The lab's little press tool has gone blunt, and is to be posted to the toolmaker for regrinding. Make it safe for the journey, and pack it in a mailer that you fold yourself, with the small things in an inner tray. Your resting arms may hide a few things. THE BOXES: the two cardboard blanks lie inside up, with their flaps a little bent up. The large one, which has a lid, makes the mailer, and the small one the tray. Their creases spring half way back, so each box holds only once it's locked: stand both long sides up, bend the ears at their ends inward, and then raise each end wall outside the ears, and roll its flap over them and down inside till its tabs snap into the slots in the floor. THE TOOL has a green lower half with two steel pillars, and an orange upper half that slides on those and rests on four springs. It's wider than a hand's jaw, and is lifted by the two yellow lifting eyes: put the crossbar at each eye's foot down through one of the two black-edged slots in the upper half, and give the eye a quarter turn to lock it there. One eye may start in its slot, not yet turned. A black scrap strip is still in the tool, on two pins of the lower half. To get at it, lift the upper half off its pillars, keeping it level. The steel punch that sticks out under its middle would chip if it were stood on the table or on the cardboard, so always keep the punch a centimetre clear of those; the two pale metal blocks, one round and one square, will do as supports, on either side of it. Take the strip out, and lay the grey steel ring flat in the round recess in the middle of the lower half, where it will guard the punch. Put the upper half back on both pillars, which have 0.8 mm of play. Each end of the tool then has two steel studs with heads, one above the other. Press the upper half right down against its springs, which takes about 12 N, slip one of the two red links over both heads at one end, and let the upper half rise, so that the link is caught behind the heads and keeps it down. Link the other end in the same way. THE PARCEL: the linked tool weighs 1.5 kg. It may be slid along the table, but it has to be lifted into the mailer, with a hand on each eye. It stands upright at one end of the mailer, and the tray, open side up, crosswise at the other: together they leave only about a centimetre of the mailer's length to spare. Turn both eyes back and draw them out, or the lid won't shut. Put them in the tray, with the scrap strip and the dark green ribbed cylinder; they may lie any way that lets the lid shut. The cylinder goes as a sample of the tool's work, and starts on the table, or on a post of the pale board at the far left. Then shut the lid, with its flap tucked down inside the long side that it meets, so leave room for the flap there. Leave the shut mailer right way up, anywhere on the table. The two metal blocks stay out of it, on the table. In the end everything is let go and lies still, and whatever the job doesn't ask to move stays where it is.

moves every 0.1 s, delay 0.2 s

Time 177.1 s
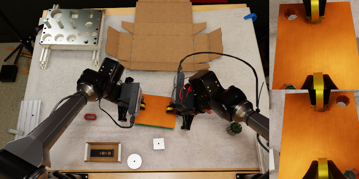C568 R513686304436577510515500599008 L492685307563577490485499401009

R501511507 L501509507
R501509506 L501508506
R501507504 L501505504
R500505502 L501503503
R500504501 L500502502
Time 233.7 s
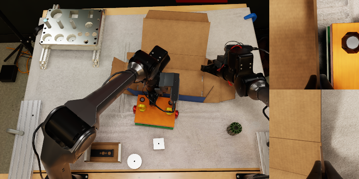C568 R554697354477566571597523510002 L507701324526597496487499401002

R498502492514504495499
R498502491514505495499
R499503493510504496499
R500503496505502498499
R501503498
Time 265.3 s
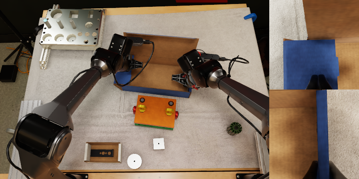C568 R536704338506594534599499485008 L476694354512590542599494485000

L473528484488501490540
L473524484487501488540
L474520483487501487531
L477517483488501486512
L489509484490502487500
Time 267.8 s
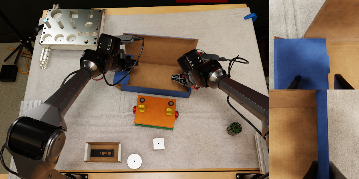C568 R536704338505594534599500486008 L476694353528588539596476485032

L493537484493500519500
L492536484492500513492
L491535484491501509493
L487534484490501507478
L484534484490500507481
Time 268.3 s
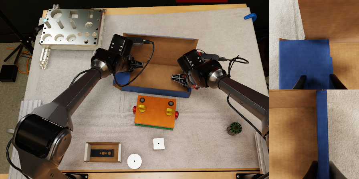C568 R536704338505594534599500486008 L477694353511590543599494486019

L484534484490500507494
L484534483490500507500
L484534483490500507500
L484534483490499507500
L485534483490499507500
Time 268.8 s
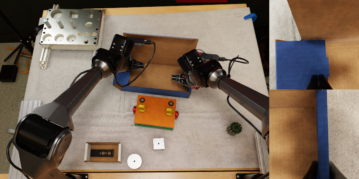C568 R536704338505594534599500486008 L477694353512590543599495484000

L485534483490499507500
L485534483490499507500
L485534483490499507500
L485519483490499506500
L484505483490499507500
L484492483490499506500
L486479486492500505500
L481472492495501497500
L475470497496501490500
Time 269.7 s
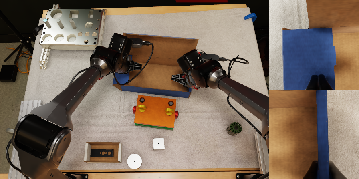C568 R536704338505594534599500486008 L474693350508593536599497486000

L468481499496501485500
L469492499496501485500
L474500498497502487500
L484504496497502492500
L488505496497503494500
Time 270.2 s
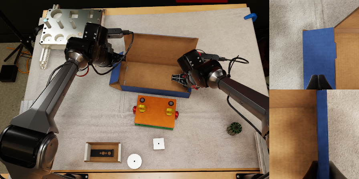C568 R536704338505594534599500486008 L462683351521592533598482488000

L490503497498503494500
L489503497498502494500
L489504496498501495500
L491505495497501496500
L492505495497502496500
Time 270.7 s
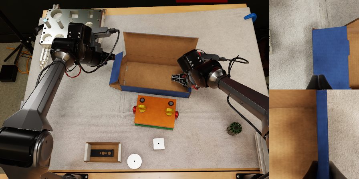C568 R536704338505594534599500486008 L456683351531590532595472487000

L492505495498502496500
L493505496497502496500
L495505495497502497500
L498506495497501498500
L500506496
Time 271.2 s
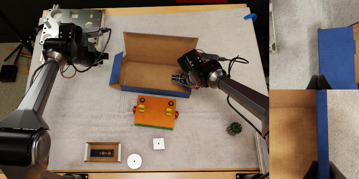C568 R536704338505594534599499486008 L453683351535588531594467487000

L501506496
L501506496
L501506496
L501506496
L501505497
L500504498
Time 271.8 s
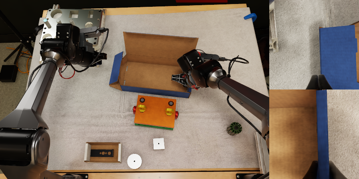C568 R536704338505594534599499486008 L453683351537588530593466487000

L500503498
L500502499
hold
hold
hold
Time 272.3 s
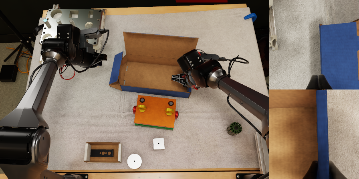C568 R536704338505594534599499486008 L453684350537588529593466487000

hold
L505504499500501495540
L509507499499501490540
L513510499498501485535
L514510501498500484515
L513509502499499483500
L513509503499499483500
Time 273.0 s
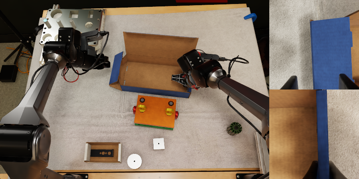C568 R536704338505594534599499486008 L457687349549584525587453486045

L510515503499499487500
L507521504500499490500
L505524503500499495500
L505524503501499497500
L506516503
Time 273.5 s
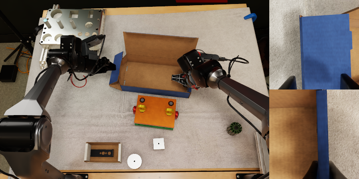C568 R536704338505594534599499486008 L461694348561575524579439489045

L507509503
L513505500
L519504498
L524503496
L525501495500500503500
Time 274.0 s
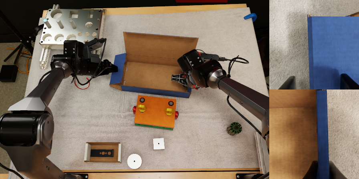C568 R536704338505594534599499486008 L463698349563573526577438489046

L517502496500500504500
L515501497501500506500
L513500497501499506500
L514499497501499507500
L510498498501499505500
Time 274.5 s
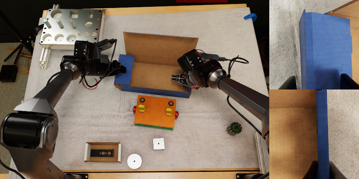C568 R536704338505594534599499486008 L470699348561575525579439489046

L508497499501499505500
L508497499501499504500
L511497499501500505500
L513497498501500505500
L513497498501500504500
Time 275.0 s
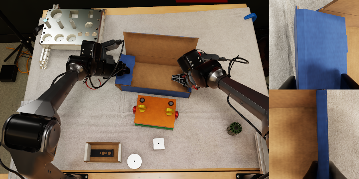C568 R536704338506594534599499486008 L473699348555579526583446489046

L512496498501500504500
L510495499
L509495499
L508494499
L508494499
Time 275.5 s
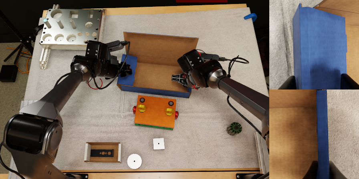C568 R536704338506594534599499486008 L475700347550582527586451489046

L508494499
L508494499
L508495499
L506495500
L504495501
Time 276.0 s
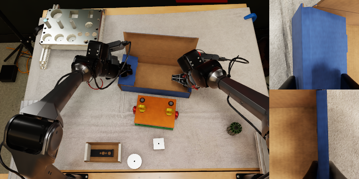C568 R536704338506594534599499486008 L475699347550583526587451489046

L502496501
L502496502
L501497502
L501497501
L501498501
